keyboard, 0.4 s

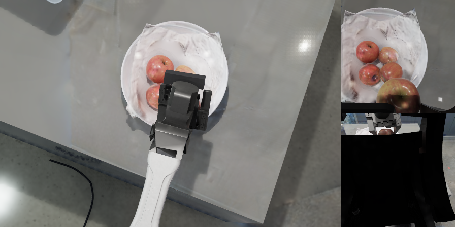R 38 1072 270, 18 78 60, 98 -8 -19, 71. Camera 1301, 0 97 24, 100 0 0

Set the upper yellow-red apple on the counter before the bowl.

> d15 f19 s39 i2 e5 j1 x17
